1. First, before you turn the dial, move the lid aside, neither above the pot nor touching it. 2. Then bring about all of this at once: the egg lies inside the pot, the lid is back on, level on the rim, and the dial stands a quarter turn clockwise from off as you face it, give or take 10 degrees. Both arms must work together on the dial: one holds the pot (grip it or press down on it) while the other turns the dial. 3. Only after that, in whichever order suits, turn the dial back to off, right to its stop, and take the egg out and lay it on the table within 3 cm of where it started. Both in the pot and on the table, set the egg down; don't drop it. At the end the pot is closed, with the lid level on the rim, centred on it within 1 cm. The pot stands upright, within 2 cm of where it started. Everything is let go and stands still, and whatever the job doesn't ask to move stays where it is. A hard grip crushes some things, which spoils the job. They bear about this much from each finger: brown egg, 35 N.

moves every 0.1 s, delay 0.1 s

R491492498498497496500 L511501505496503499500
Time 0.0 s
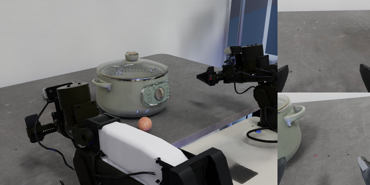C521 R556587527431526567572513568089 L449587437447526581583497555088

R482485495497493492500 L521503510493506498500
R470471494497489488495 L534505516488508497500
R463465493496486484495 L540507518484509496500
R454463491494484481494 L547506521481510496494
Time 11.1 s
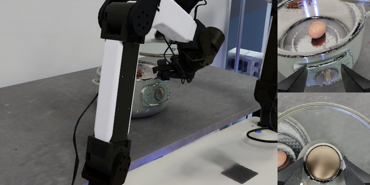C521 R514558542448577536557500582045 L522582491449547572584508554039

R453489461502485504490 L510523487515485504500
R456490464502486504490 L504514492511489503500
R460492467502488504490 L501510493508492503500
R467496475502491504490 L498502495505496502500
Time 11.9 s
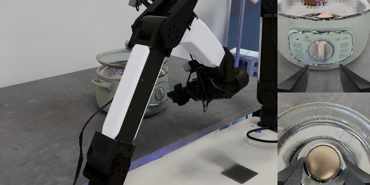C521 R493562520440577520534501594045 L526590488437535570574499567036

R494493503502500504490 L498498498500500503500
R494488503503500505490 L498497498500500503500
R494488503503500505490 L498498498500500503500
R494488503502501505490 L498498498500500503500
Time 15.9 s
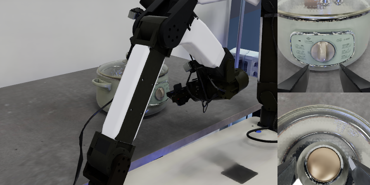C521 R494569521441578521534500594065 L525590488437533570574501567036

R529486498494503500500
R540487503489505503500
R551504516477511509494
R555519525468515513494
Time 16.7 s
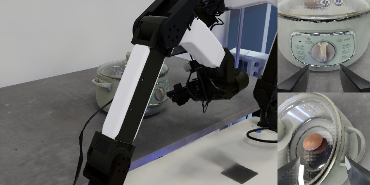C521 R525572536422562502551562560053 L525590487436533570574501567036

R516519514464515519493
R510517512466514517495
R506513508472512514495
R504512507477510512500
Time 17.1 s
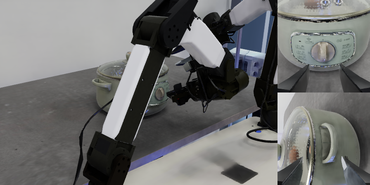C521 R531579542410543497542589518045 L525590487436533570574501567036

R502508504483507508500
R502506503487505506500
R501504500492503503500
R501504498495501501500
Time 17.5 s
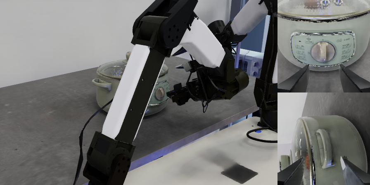C521 R531580545406534498534594502044 L525590487436533570574501567036

R500504497
R501504497
R501505497
R501505497
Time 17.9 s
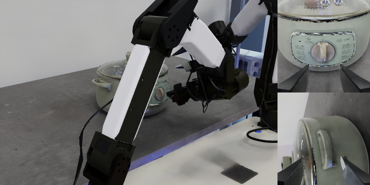C521 R531580545406533498533594501044 L525590487436533570574501567036

R500505497
R500505497
R501505497
R501505497
R501504497
R501505497
R501505496
R501505497
R500505497
R500504497
R501504497
R501504497
R500504496
R500504496
R501504497
R501504497
R501505497
R501505497
R501504497
R494508495498500498500
R487512494497501498500
R482516495497502498500 L495503505503500502500
R480516497497503498500 L490507510505500504500
R484512499497502498500 L486507516505500504500
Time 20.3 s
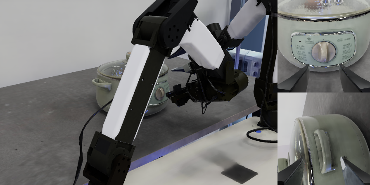C521 R525583543406534498534594500044 L523591488436530571574502567036

R489509500498502498500 L485506519505500503500
R495508500498501498460 L489502516504501502500
R497506499498501499460 L493499512
R499507499498501499471 L497497507501500500472
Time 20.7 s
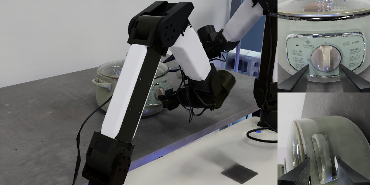C521 R522585543407536500536593499014 L519594494435524572575502567036

R498504498499500500487 L498498504500500499472
R498505498499500499487 L498499502500500499484
R498506498498500499487 L498500501500500499495
R499506498 L498500501500500499495
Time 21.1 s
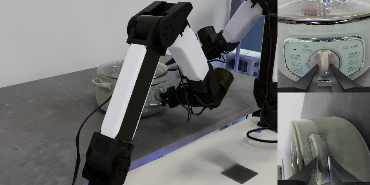C521 R522585543406535500535594500014 L519594494435524572574502567014

R499506498 L498500501500500499495
R499506498 L498500501495502505490
R499506498 L499500501490504511490
R499506497 L499500501479508524490
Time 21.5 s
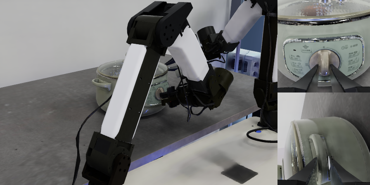C521 R522585543406535500535594500014 L518593494435524572575510565014

R499506497498500498490 L499500501471511533490
R500506498497500498490 L499500501464514541490
R500506497497500498490 L499500502460515545490
R500506497497500498490 L499500502460515545490
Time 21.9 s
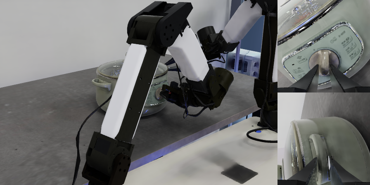C521 R522585543406535499535594501014 L518593494435524572565567537013

R500506497497500498490 L499501502462514543504
R500506497497500498490 L499501502467512536500
R500506497497500498490 L499501502472511531490
R500506497497500498490 L499502502480508521490
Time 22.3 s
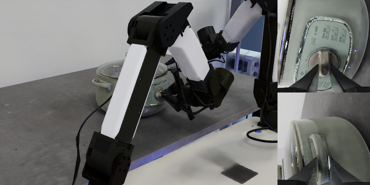C521 R522585543406535499535594501014 L518593494434523572526596493013

R500506497497500498490 L499502502487505513504
R500506497497500498490 L499502502493503506515
R500506497497501499490 L499502502496502503515
R500506498497501499490 L499502502498501500510
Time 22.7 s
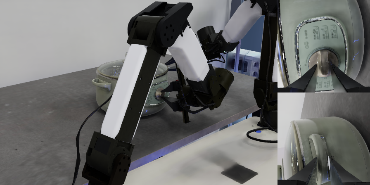C521 R522585543406535499535594501013 L518593494434523572512597480025

R500505498 L500502501
R500505497497500498490 L501502501
R500505498497500498490 L501501502
R500506497497500498490 L501501502
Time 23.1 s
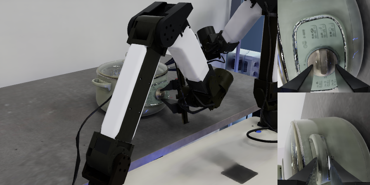C521 R522585544406535499535594501013 L518593494434523572511597479026

R500505497497501499490 L501501502
R500505497497501499490 L501501502
R500505497497501499490 L501501502
R500505497497500499490 L501501502
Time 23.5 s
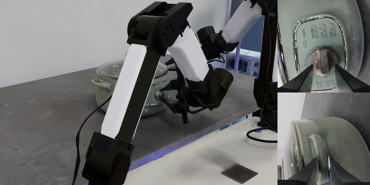C521 R522585544406535500535594501013 L518593494434523572511597479026

R500505497497500498490 L501501502
R500505497497500498490
R500505497497500499490
R500505497497500499490
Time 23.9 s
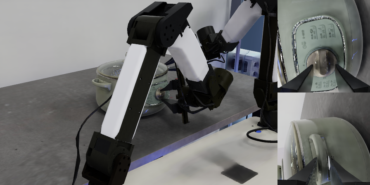C521 R522585544406535500535594501013 L518594494435524572512597479026

R500505497497500499490
R500505497497500499490
R500505497497501499490
R500505497497501499490
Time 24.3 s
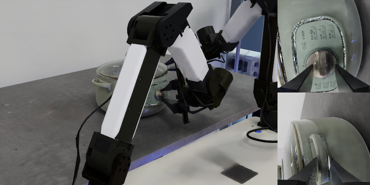C521 R522585544406535500535594501013 L518594494435524572513597479026

R500505497497500499490 L499499500500500500481
R500505497497500499490 L498498501500500501481
R500505497497500499490 L498499502499500500491
R501505497497500499490 L498500502499500500493
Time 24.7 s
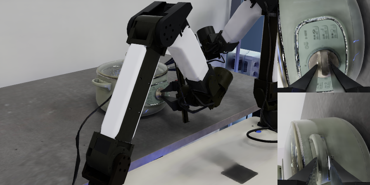C521 R522585544406535500535594501013 L518593495435524572513597480015

R501505497497500499490 L498500502505498493493
R500505497497500499490 L499500502510496487493
R500505497497500499490 L499500502522492473490
R501505497497500499490 L498500502531488462490
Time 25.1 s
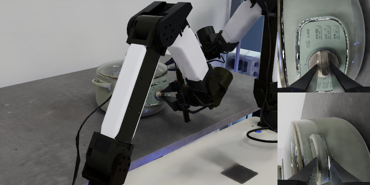C521 R522585544406535500535594501013 L518593495435524572527596493015

R501505496497500498490 L499500502539485453490
R501505496497500498490 L499500502543484449490
R501506496496500499490 L498500502543484450490
R501505496496500499490 L498499502542484451490
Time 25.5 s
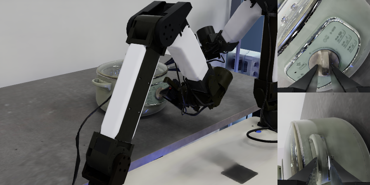C521 R522585544406535500535594502013 L518593495436524572570557543014

R501505496496500499490 L498498502536486458490
R501505496496500499490 L497498502530488464490
R501505496496500499490 L497498502521491475490
R501505496496500499490 L497498501514493484490
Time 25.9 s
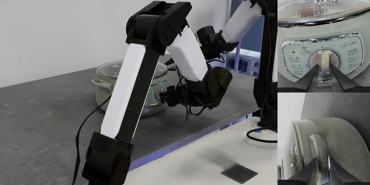C521 R522585544406535500535594502013 L519594495436525573575501566014

R501503496496500499531 L497498501508496492520
R501501496496500499531 L497497501505497496520
R505498497498500499524 L499496498501498499515
R510494501501500500505 L503496493497500501500
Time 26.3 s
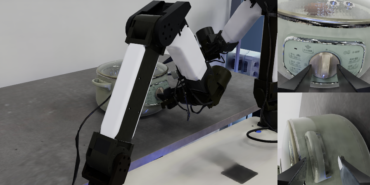C521 R522586542407537498537593496042 L518593496436526572572489568032

R519490502 L509494485493502503500
R526488501503499501500 L515493480489503504500
R523489500503499501500 L514493480489502504500
R517491499503499501500 L508496482490502505500
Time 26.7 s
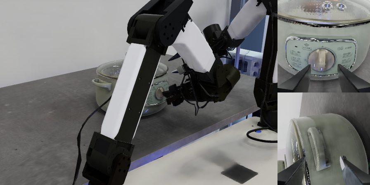C521 R530583543407537499537593495042 L524589491437531571574496567033

R509494500503499501500 L502501488494501504500
R504496501503499501500 L500502494497500503500
R502497501503499501500 L499501498498500502500
R501496502503499501500 L499501498498501503500
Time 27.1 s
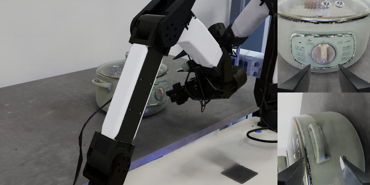C521 R532583542407537499537593496042 L525589488437533570574498567033

R501496502 L499501498498501503500
R501497502 L499501498498501503500
R501498501 L499500498498500503500
R501497501 L499500498498500503500
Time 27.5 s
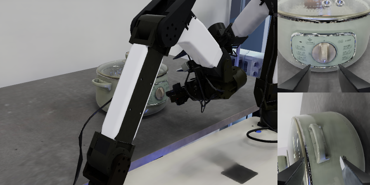C521 R532582542407537498537593496042 L525589488437533570574499567033

R501497501 L499500498499501503500
R501497501 L499501498499501503500
R501497501 L499500498499501503500
R501497501 L500498499
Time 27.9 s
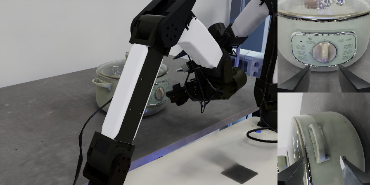C521 R532582542407537498537593496042 L524590488437533570574499567033

R501498501 L499499498498501503500
L499499498498500503500
L499499498499500503500
hold
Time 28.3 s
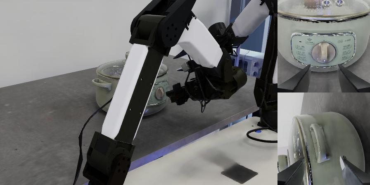C521 R532582543407536498536593497043 L525589488437533570574498567033

L499500498498501503500
L499500498498501503500
L499501498498501503500
L499501498499501503500
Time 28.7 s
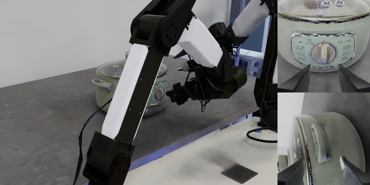C521 R532582543407536499536593498043 L525589488437533570574499567033

L499500498499501503500
L499499498499501503500
L499499498498500503500
L499499498498500503500
